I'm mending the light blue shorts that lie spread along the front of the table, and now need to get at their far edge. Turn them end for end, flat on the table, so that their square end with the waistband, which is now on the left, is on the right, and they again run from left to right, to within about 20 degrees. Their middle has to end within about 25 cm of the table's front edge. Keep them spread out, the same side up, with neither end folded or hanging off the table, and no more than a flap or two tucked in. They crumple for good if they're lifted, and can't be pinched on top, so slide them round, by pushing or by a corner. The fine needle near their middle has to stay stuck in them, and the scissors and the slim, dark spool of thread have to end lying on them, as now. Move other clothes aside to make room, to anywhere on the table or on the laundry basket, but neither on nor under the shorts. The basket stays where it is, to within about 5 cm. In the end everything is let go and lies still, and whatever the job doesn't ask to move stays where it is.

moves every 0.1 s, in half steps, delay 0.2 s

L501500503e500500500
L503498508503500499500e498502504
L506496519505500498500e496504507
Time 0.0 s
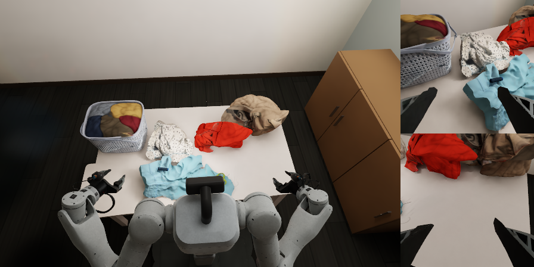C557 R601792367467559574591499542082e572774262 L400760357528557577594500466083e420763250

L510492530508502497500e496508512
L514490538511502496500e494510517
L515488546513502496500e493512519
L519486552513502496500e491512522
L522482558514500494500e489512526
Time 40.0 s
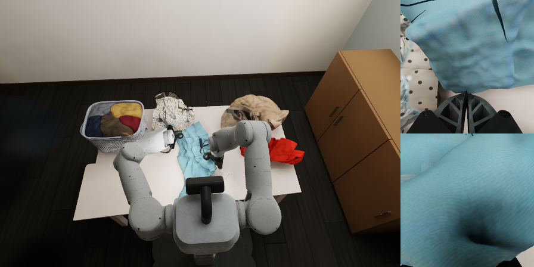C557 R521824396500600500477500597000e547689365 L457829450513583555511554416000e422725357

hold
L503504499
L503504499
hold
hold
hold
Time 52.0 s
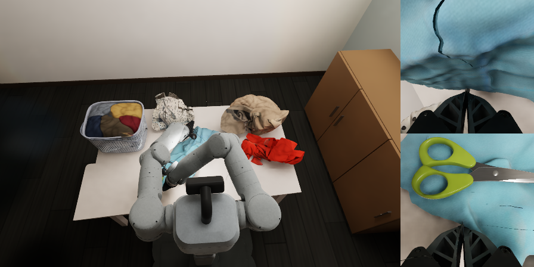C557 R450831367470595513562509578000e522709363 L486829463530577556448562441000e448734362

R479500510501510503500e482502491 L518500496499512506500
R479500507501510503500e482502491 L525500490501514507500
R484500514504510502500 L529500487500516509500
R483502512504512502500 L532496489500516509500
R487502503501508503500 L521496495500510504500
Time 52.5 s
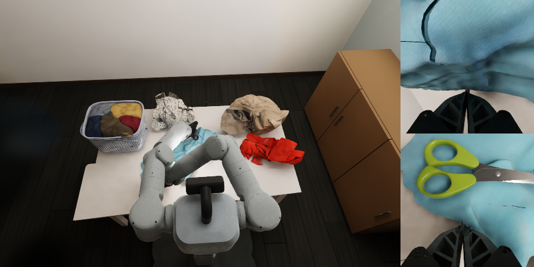C557 R444831371469593518569510572000e519710362 L491830461531579552439559447000e452735362

R498492490 L517496493498508504500
R510484485 L517496488497510505500
R513480479 L526494484497512505500
R513478479 L527496482497512505500
R513478479 L526498479497512505500
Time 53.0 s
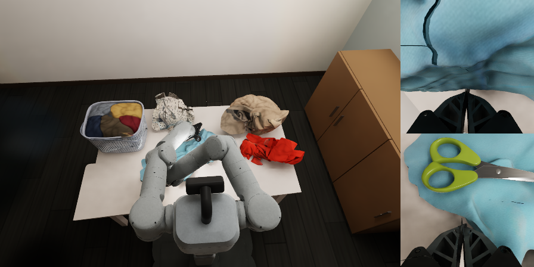C557 R444829370468593520573510568000e519710362 L496830458532582548431554453000e455734362

R508488488e510492503 L517498488498508504500e502494501
R507492490 L513498493499506502500
R509488487502498501500 L517496488497506501500
R512482481504496502500 L521498479496508503500
R512480481503494504500 L525496477496510504500
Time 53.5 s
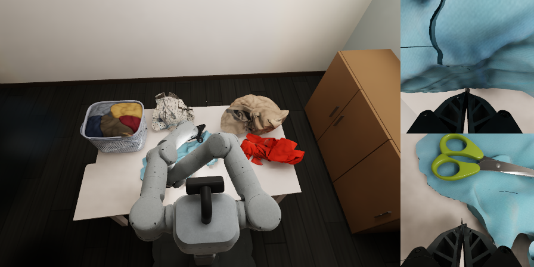C557 R446825367468592520572510568000e521707363 L500830455532584544425551457000e456732363

R512482481503494504500 L522498478496512504500
R512482481503494504500 L522498478496512504500
R512482481501494503500 L521498479496510504500
R513480482503494504500 L522496478496512504500
R512478481504494504500 L521496477496512504500
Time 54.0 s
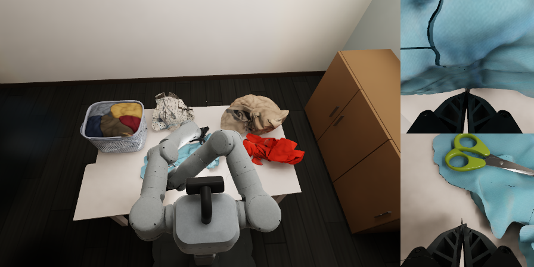C557 R448820363464591521569511571000e524702363 L505830449532587537420546462000e457729363

R513480479504492504500 L521498477495512506500
R512480481504492506500 L521498477496512507500
R514482480504492506500 L522496478497510505500
R513484482504494504500 L520496479496510504500
R515484483504494504500 L518496478496510504500
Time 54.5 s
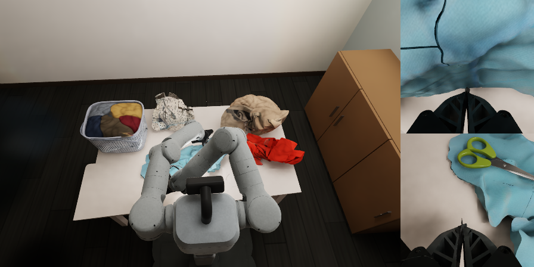C557 R450815359458588523565511575000e527698363 L510830443531590530414540469000e460727363

R517482484504492504500 L515498479496510504500
R517482484504492504500 L516498477496512504500
R519482485504492506500 L519498476496512504500
R519482485504492506500 L520496474497512505500
R518486487503494504500 L516498477497510505500
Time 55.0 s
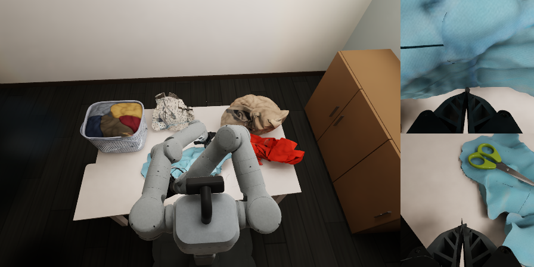C557 R453810355452584524559512580000e530694363 L514830437530592524410535475000e462726364

R521486488502494501500 L513498478496510504500
R524486492502492501500 L514498476496510504500
R527484496502492501500 L515496474496512504500
R528486494500494500500 L516498472496512504500
R528484494500494500500e531484500 L515498474495512506500
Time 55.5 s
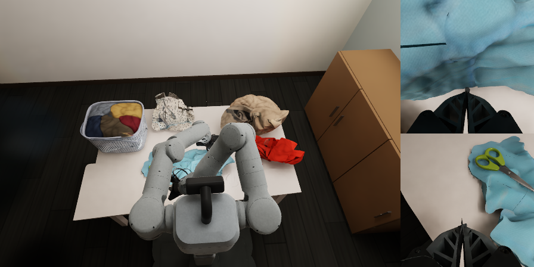C557 R457805352447582522554512583000e534689363 L517830431528595517406531482000e464724363

R523488494500494500500e527488500 L513498478496510504500
R525488495500494500500 L514496480498508504500
R528486494499492502500 L512498477496510504500
R529486496500494500500 L513498473495512506500e503502499
R527488496500494500500 L511498479496510504500e500504500
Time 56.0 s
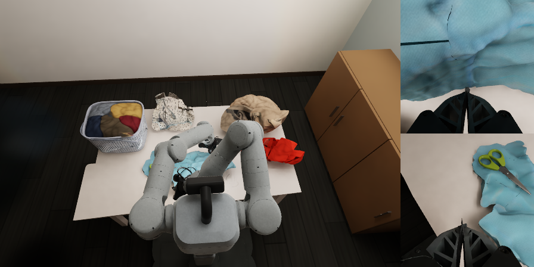C557 R462801351444581519549513586000e541685362 L520830424525596511404526490000e466722363

R523488494500494500500 L514498476496508500500
R524492496500496500500 L509500478496508503500
R518494496 L510498480496506503500
R517494497500496500500 L510498485496506503500
R515492496 L511498483496506503500
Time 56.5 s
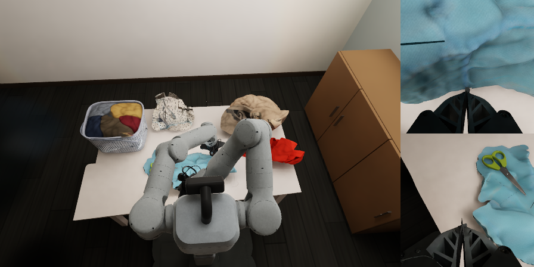C557 R467798351442580517545514588000e546681361 L522830419521598506402521497000e467722363

R517494497501496498500 L509498487497506501500
R516494495 L507498486e496506500
R515496496500496500500 L508498488497504501500
R513496496 L508500488
R514498498 L507500490497504501500
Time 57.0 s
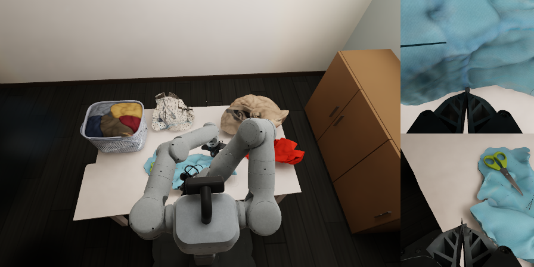C557 R469796350441579515542514590000e549678359 L523830416519598503402519502000e468722363

R511496496 L508500488
R511498496500498500500 L507500490
R511498496 L504500491497502501500
R510498498 L504498493
R508498497500498500500 L506498496500502500500e493508501
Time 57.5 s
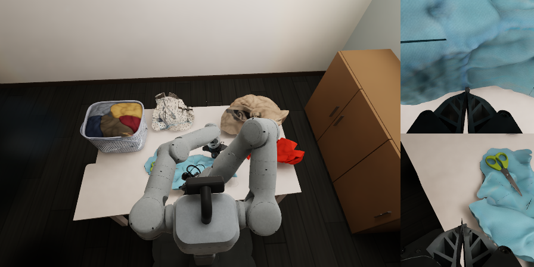C557 R471795350440579515540514590000e551677359 L524830413518598500402518504000e469723363

R508498497 L505498494e490508502
R510498498 L506500492498502499500
R508498497500498500500 L504500493
R509500496 L504500493
R511500496499498497500 L505500494498502499500
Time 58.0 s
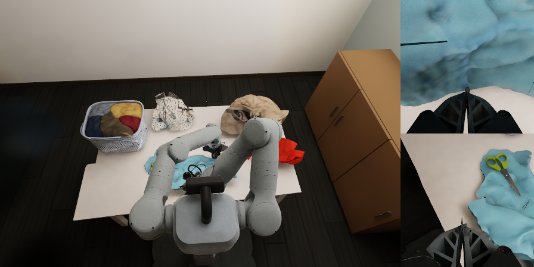C557 R472794350440579514539514591000e553676358 L524830412517599499402517506000e468724363

R510498498 L504498496
R510498498500498500500 L504498496498502499500
R509498496 L505498494
R506500496 L504498496
R505500498 L504498497
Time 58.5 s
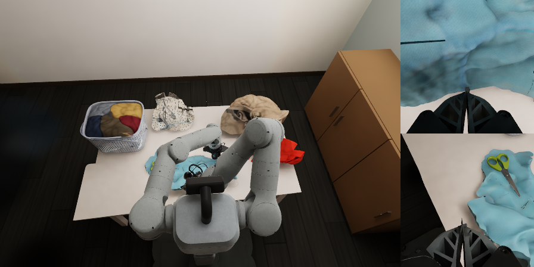C557 R473793349439578513538514592000e554675357 L525830411516599498402516507000e468724363

R504502497 L504498497e496508500
R504502497 L504498500e496510500
R504502497
R504502497
hold
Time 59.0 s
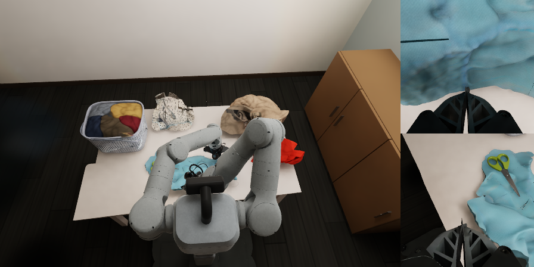C557 R474793349439578513538514592000e555675357 L525830410517599497402517508000e468724363

hold
hold
hold
hold
R500500500500500500540 L496490507499500502540
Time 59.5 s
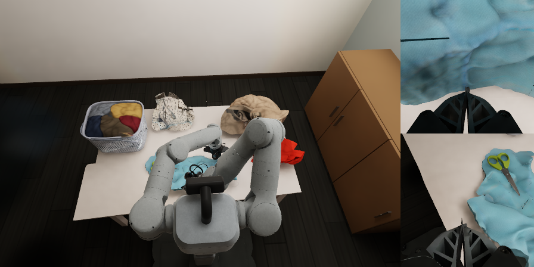C557 R474793349440579513538514592000e555675357 L526830410517599497402517508000e468724363

R500500500500500500540 L495480515499500502540
R500500500500500500540 L498474517500500500540
R500500500500500500540 L500472518503502499540
R500500500500500500539 L500470518503502499539
R500500500500500500525 L497470519500500500524
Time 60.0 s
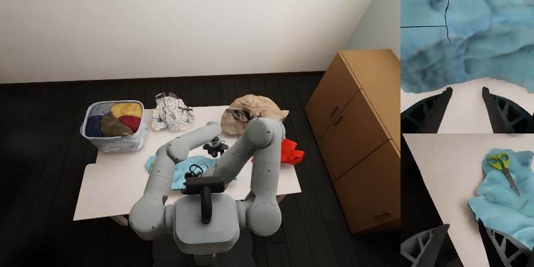C557 R474793349440579513538514592043e555675357 L524828412516599497402516507044e468724363

R500500500500500500509 L496472518500500500508
L498476517
L496474509500498500500
L492472507500494500500
L487470507500492500500e472484506
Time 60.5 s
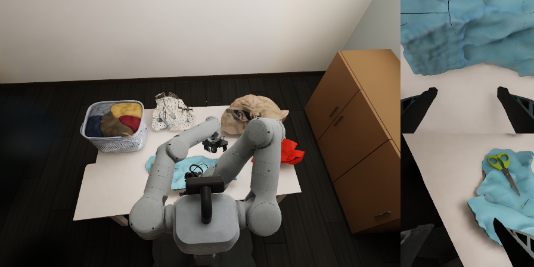C557 R474793349440579513538514592081e555675357 L523821416516599497402516507082e467721363

L486470506500492500500e470484505
L489470504501492498500
L487470503501492498500
L487470504500494500500
L488474505500494500500
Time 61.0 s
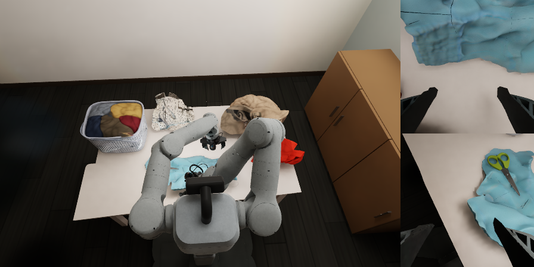C557 R474793349440579513538514592081e555675357 L520815417516599499401516500082e462717364

L492474503500494500500
L487472503500494500500
L487470504501492498500
L485470504501492498500
L486470502500494500500
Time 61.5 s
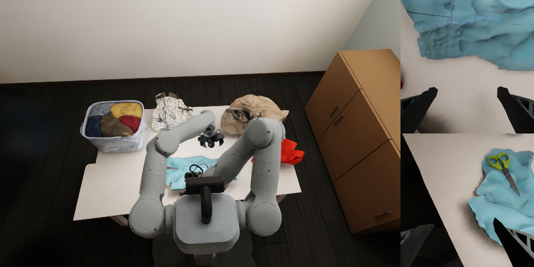C557 R474793349440579513538514592081e555675357 L517809418516599499401516495082e458713365

L487470503500494500500
L487470503500492500500
L487472503500494500500
L487472503502494501500
L487472503502492501500
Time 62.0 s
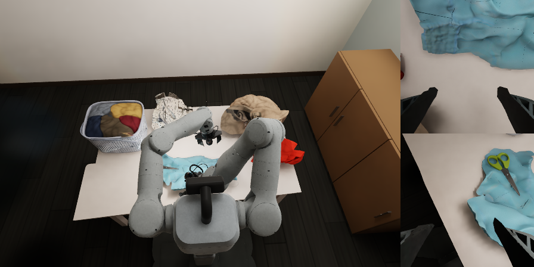C557 R474793349440579513538514592081e555675357 L513802419516599500402516487082e453708364

L487470503500492500500
L487470504500494500500
L485470504501494498500
L486470502501492498500
L486470502500492500500
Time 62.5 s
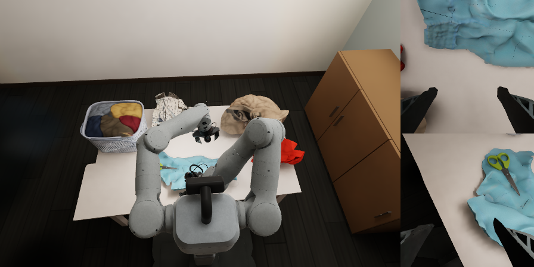C557 R474793349440579513538514592081e555675357 L510796419516599502403516481082e450703364

L490472502500494500500
L490476502500494500500
L490478502
L492478503500496500500
L493480501500496500500
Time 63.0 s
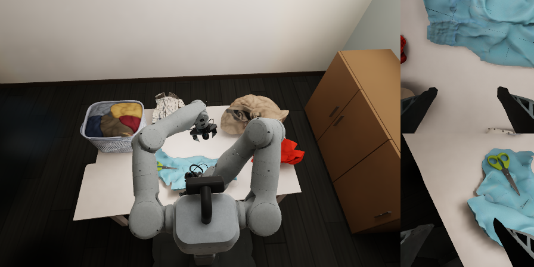C557 R474793349440579513538514592081e555675357 L506791420516599503405516475082e446700363

L493482501501496498500
L494484499501496498500
L496484500
L497486501500498500500
L496488500
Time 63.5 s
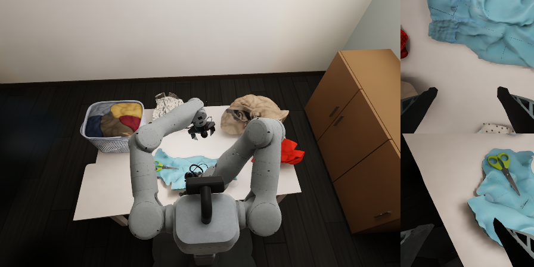C557 R474793349440579513538514592081e555675357 L504786420516599503406516471082e444697362

L496488500502498501500
L497488501
L498490499500498500500
L498492499
L497492501
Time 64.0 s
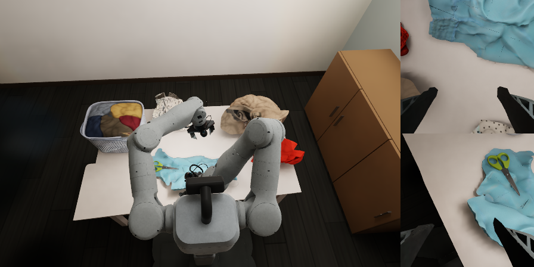C557 R474793349440579513538514592081e555675357 L503784421516599504406516469082e443696361

L498492499500498500500
L498492499
L498492499
L498492499
L501492498
